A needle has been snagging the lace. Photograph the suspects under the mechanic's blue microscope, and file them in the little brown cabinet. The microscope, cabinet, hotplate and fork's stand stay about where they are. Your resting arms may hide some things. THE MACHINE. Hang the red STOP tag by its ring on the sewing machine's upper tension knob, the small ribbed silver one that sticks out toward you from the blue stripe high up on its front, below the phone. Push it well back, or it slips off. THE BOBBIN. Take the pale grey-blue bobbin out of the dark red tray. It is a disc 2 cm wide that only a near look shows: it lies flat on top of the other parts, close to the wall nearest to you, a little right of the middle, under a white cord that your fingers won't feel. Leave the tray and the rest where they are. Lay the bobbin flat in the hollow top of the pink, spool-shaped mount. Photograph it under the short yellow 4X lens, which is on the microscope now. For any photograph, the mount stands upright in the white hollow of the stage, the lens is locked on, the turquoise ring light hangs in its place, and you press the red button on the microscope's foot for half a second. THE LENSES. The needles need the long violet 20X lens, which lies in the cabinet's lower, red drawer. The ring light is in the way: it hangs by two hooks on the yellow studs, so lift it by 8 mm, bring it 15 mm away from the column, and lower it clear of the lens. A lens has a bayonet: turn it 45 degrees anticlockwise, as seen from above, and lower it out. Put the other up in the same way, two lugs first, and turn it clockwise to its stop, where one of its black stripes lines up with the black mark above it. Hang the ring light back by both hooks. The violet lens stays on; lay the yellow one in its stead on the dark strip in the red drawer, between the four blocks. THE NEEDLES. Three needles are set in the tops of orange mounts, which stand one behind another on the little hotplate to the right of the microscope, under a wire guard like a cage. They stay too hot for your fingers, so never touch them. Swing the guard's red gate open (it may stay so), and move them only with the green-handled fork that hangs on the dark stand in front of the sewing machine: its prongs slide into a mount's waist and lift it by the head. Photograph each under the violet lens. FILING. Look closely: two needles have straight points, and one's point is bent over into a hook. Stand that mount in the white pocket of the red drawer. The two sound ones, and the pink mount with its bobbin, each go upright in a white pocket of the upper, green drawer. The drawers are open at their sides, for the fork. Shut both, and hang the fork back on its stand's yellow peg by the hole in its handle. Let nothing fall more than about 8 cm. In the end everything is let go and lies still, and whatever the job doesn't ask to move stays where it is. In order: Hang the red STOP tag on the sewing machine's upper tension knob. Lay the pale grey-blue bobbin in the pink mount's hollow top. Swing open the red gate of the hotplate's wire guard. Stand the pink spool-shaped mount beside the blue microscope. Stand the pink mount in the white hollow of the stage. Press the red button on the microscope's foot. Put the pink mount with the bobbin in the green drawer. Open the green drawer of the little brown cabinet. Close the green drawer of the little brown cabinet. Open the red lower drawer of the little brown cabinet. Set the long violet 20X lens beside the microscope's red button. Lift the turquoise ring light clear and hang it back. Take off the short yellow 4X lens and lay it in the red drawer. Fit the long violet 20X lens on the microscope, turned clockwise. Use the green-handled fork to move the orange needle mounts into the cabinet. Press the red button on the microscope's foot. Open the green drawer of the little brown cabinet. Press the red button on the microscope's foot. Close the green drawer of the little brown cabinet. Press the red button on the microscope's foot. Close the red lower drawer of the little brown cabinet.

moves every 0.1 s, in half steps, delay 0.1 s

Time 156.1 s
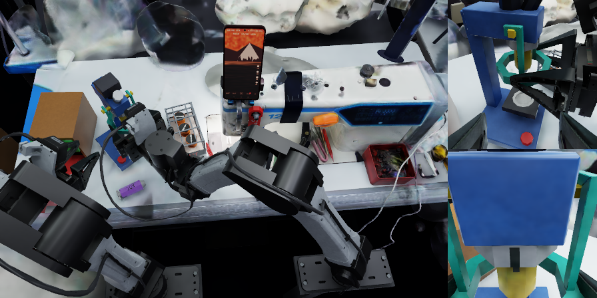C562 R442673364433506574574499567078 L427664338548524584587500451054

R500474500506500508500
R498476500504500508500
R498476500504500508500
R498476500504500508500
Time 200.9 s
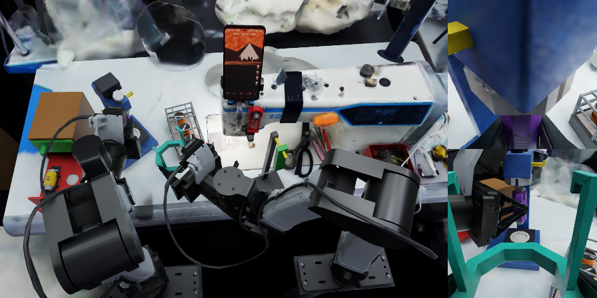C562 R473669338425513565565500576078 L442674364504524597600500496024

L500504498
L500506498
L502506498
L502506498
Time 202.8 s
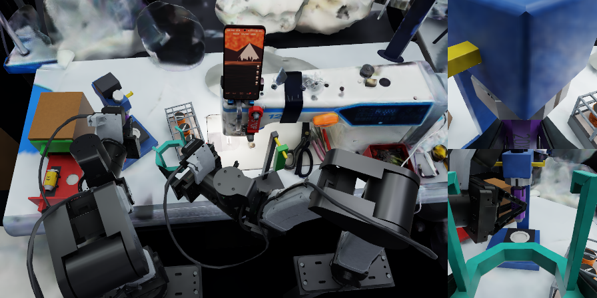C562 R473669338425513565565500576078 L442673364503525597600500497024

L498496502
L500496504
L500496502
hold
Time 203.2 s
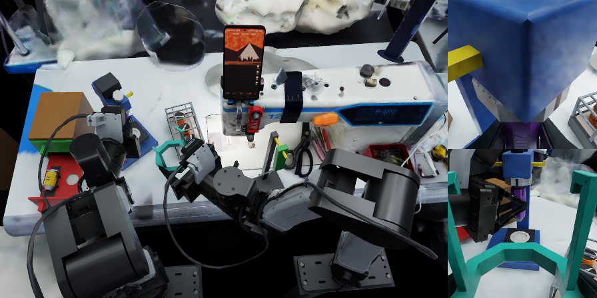C562 R473669338425513565565500576078 L442672364503524597600500497024

hold
hold
L502494500
L504486500500502500500
L502486500
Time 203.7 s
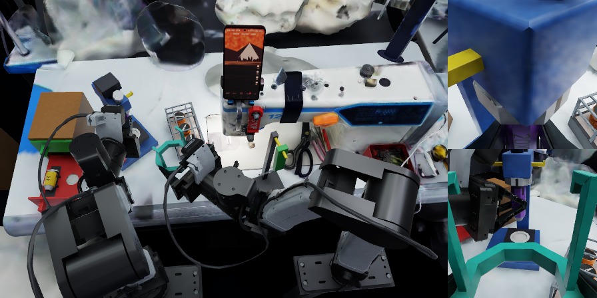C562 R473669338425513565565500576078 L442672364503525597600499497024

L502486502
L500486502
L500486504506502502500
L500486504506502502500
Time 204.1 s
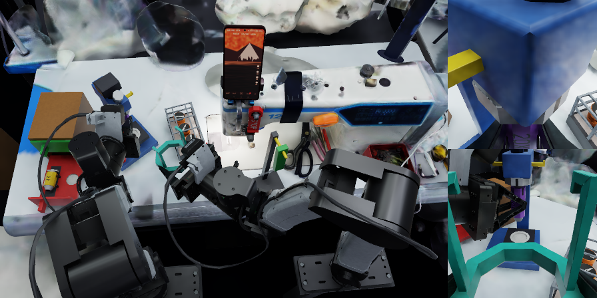C562 R473669338425513565565500576078 L442672364504527596600498497024

L502486504506502502500
L502486504506502502500
L502486504506502502500
L500486502506502502500
L500490502
hold
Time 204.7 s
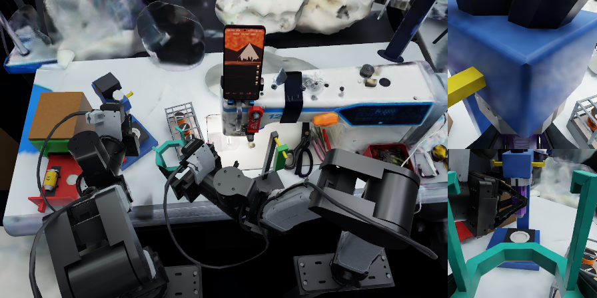C562 R473669338425513565565500576078 L442671364504525597600499496024

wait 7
L508500498502508500500
L514500499502516500500
L514500497502522500500
L514500497502526502500
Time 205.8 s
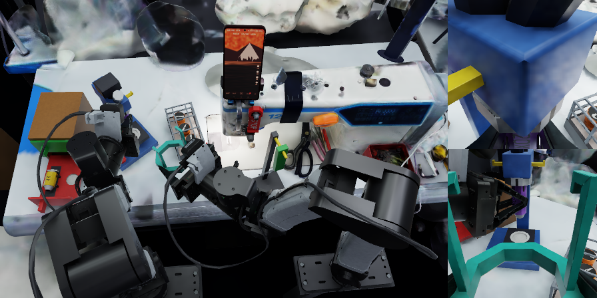C562 R473669338425513565565500576078 L442671364508524597600499492024

L510502498500526502500
L508506500500526504500
L502510500498520502500
L498514500496514502500
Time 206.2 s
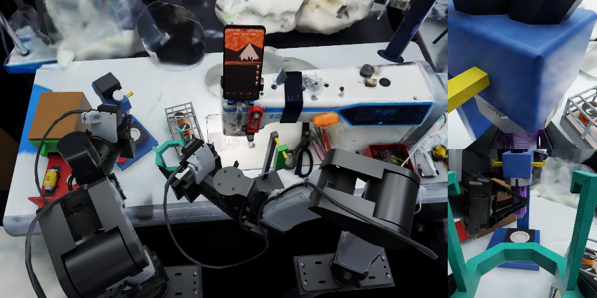C562 R473669338425513565565500576078 L442671364518522596598499482024

L498514500496508500500
L498514500
L498514500
L498514500494500500500
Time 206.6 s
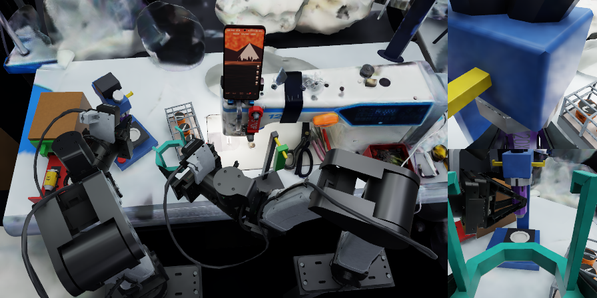C562 R473669338425513565565500576078 L442671364521521595598500479024

L498514500494500500500
L498514500494500500500
L498514500494498500500
L498514498494498498500
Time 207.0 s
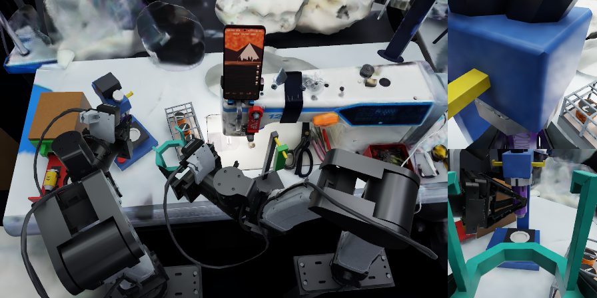C562 R473669338425513565565500576078 L442671364521521595598501478024

L498514498494498498500
L498512498494498498500
L498512498494498498500
L500512498494498498500
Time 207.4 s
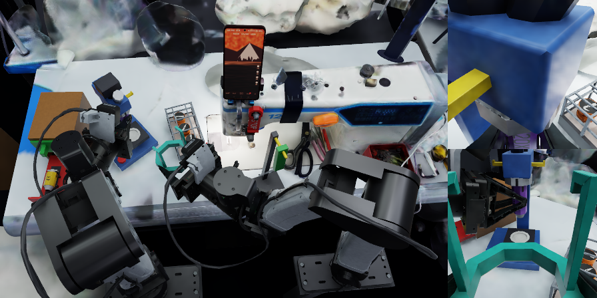C562 R473669338425513565565500576078 L442671364522522595597501478024

L500512498494498498500
L500512498494498498500
L498510498494498498500
L498512498494498498500
L500510496494498498500
L500510498496498498500
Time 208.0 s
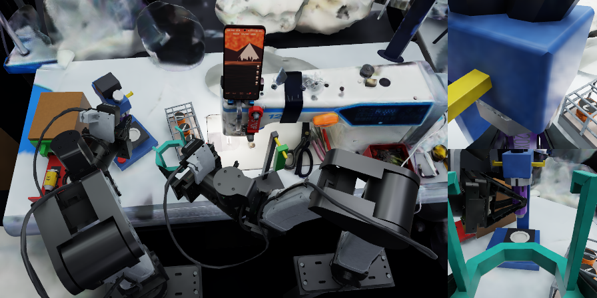C562 R473669338425513565565500576078 L442671364522522595597501477024

L498510498496498498500
L498510498
L506512494496506498500
L516514493494516496500
L518516491494526496500
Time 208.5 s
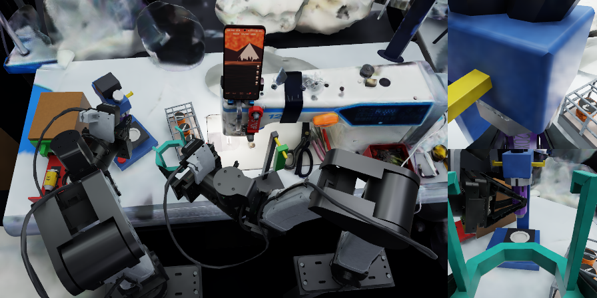C562 R473669338425513565565500576078 L442671364522522595597501477024

L521518489494532496500
L523520489494536494500
L523520487494536494500
L521520487494536494500
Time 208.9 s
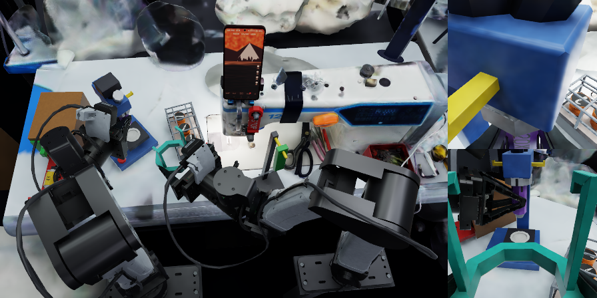C562 R473669338425513565565500576078 L442671364533523591594500466024

L521520485494536494500
L519520485494532494500
L519520485494530494500
L517520487494528494500
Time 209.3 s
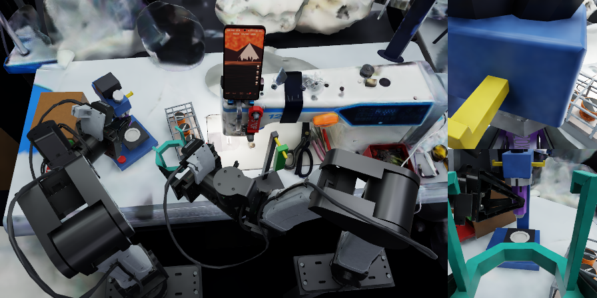C562 R473669338425513565565500576078 L442671364546524585588500452024

L515520487494526494500
L515520487494522494500
L513520487494520494500
L513520487494518494500
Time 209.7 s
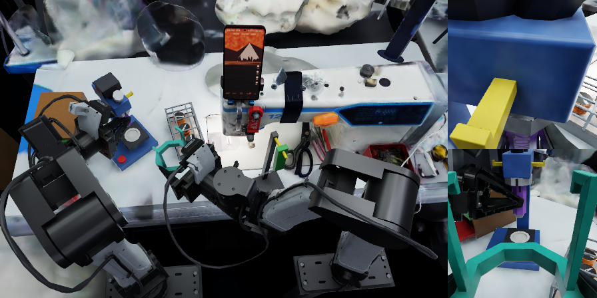C562 R473669338425513565565500576078 L442671364556524579581500442024

L513518487494518494500
L513518489494516494500
L513518489496514494500
L513518489496514494500
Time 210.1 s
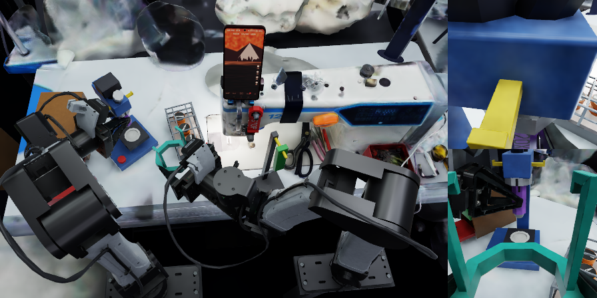C562 R473669338425513565565500576078 L442671364562524574577500436024

L511516488496514494500
L511516488496514496500
L511516488496512496500
L511514488494512496500
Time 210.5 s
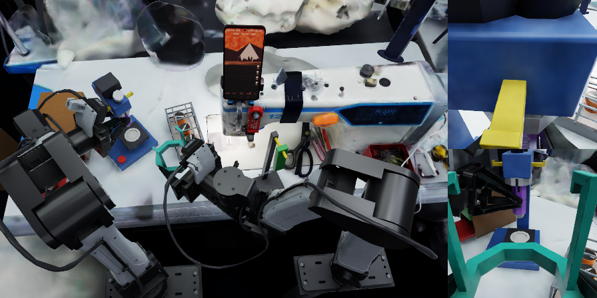C562 R473669338425513565565500576078 L442671364567524570572500431024

L511514488496512496500
L511514488496512496500
L511514488496510496500
L504512494498510496500
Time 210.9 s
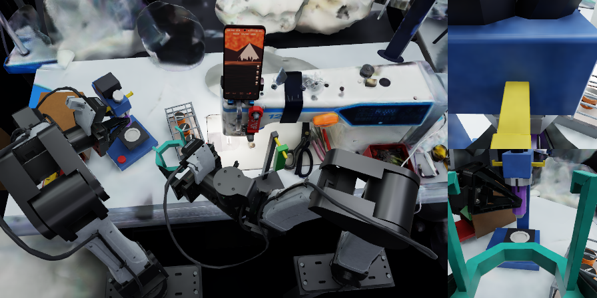C562 R473669338425513565565500576078 L442671364571525566568500427024

L500512500500508498500
L500512500500506498500
L500512500
L500512500
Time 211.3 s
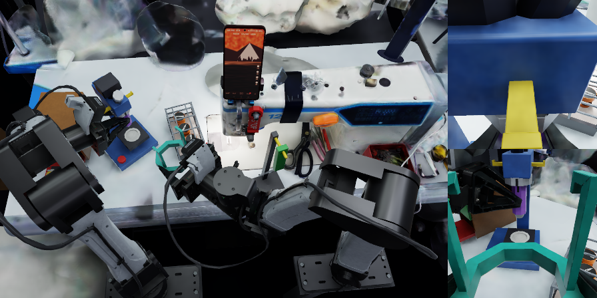C562 R473669338425513565565500576078 L442671364573524564566500425024

L500512500
L500512500
L500512500
L500512500
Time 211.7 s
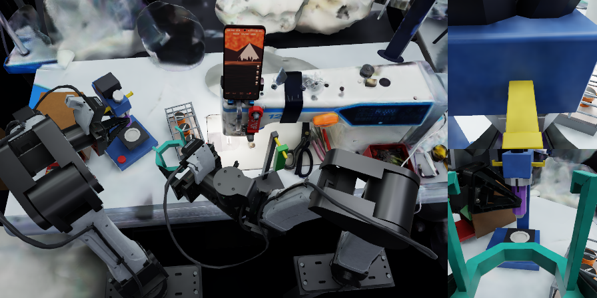C562 R473669338425513565565500576078 L442671364573524564566500425024

L500512500
L498512500
L498510500
L498510500
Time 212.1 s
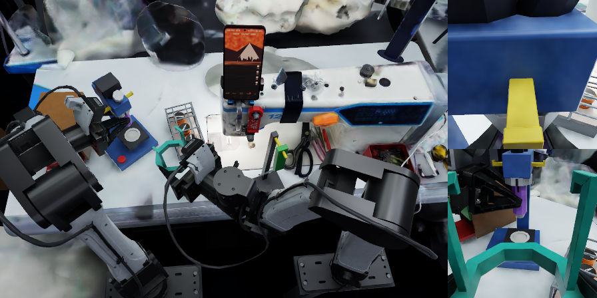C562 R473669338425513565565500576078 L442671364574522564565500424024

L500510500
L500510500
L498510500
L498510500
L498510500
L498510500
L498510500
L498510500498500502526
L498510500498500502526
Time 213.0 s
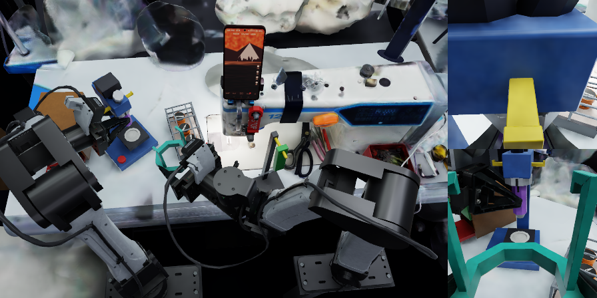C562 R473669338425513565565500576078 L442672364573523564565500424028

L500500500500500500517
L502476502508500498500
L504468502510500496500
L504468502510500496500
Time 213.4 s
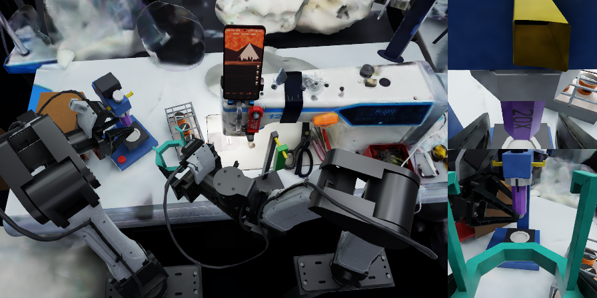C562 R473669338425513565565500576078 L441676364573528562566498425049

L504470502510500496500
L502472502510500496500
L502480502506500496500
L502490500
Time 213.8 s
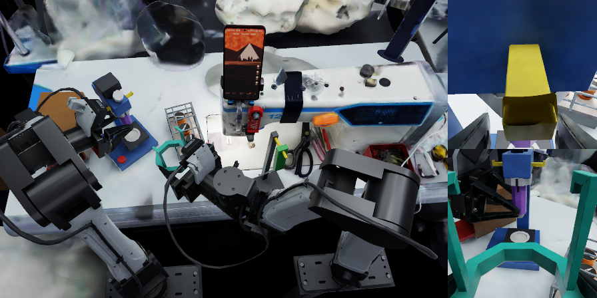C562 R473669338425513565565500576078 L441673364573525563566500424049

L502496500
hold
hold
hold
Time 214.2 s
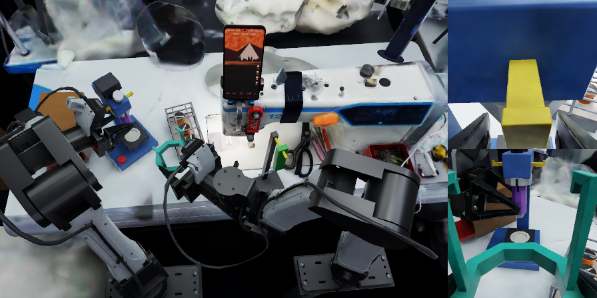C562 R473669338425513565565500576078 L442672364573524564566500424049

hold
R490518506496506496500 L493496486498494500500
R479536511490512492500 L487490471498490500500
R461560522487518485500 L474484449498480500500
R450578532485524481500 L459480434498474500500
R442582541485530481500 L460480422496472498500
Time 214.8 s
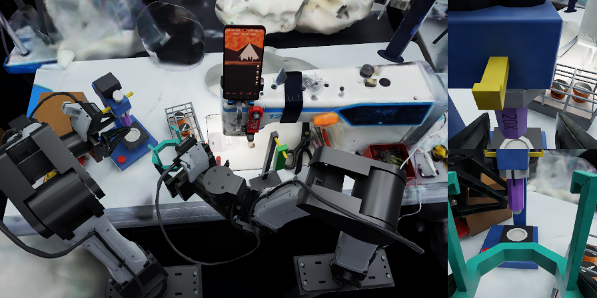C562 R469673340429517568569500573078 L440670359569524568570500429049

R441580551487536481500 L466480418496474496500
R435556555490534490500 L466480416498474500500
R433538555494532494500 L462478416502474502500
R448518542498524498500 L463484434502478502500
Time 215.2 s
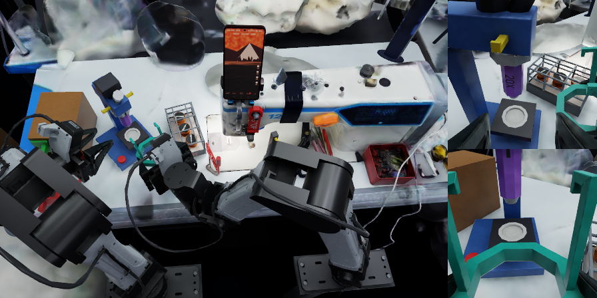C562 R456682350441524577579499561078 L431665344554524581583499444049

R465508526498518500500 L472494451500484502500
R486510509498512498500 L491500474498492500500
R494516502498508498500 L501502486
R498520498498506496500 L502504492
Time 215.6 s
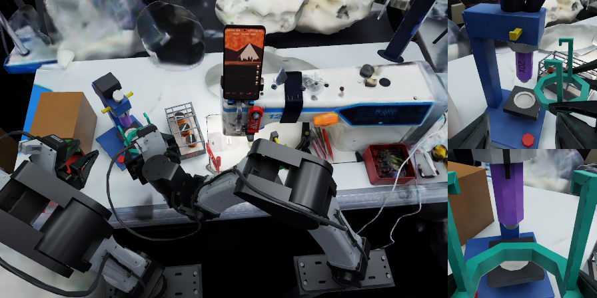C562 R451680353446522581583501555078 L427663339548524585587500451049

R498522496498504496500 L502506494
R496518496 L500508494
R496516494 L500508494
R496516496 L500508496
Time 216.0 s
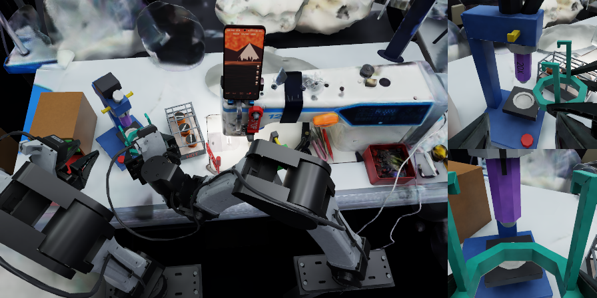C562 R451682353447523582584500554078 L427663338548524585587501451049

R498510498 L500508498
L500508498
L500508498
L500508498
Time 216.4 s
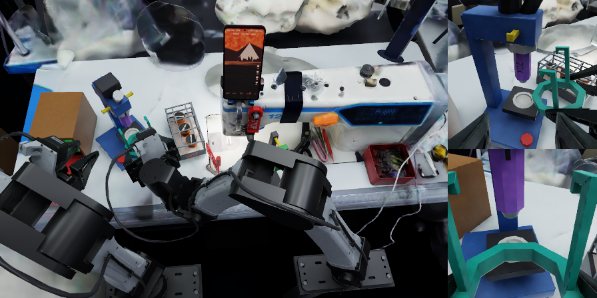C562 R451683353448524582584499554078 L427663338547524585587501451049

L500508500
L500506500
L500506500
hold
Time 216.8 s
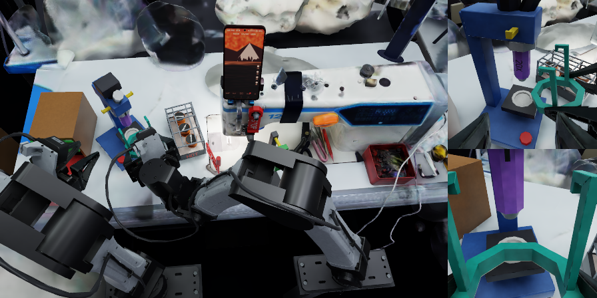C562 R451683353448524582584499554078 L427664338548524584587500451049

hold
hold
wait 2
R496502508498500498500
R491504518
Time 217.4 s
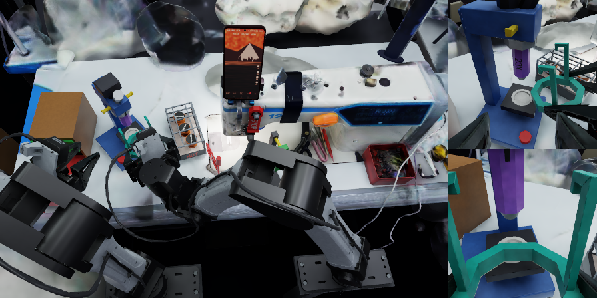C562 R451683353448524582584499554078 L427664338548525584587500451049

R485504525498502496500
R483508527
R484510531
R488510535498504496500
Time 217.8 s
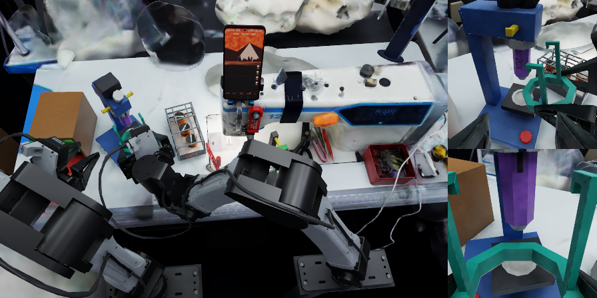C562 R447683355448524582585500553078 L427664338548525584587500451049

R486510535
R484508533
R486504531498502498500
R488502531500502500500
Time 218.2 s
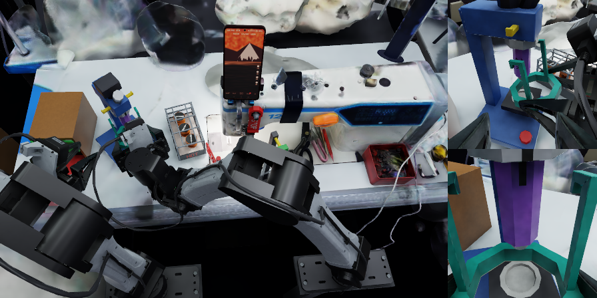C562 R444683360450524583586500552078 L427664338548525584587500451049

R493502524
R499506516
R504506510
R504506508
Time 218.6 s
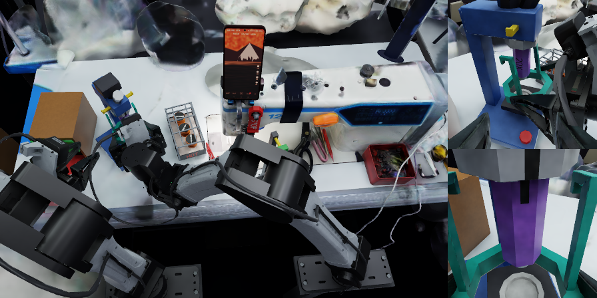C562 R442683362450523584586500551078 L427664338548525584587500451049

R504504508
R504504508
R504504508
R504504506
hold
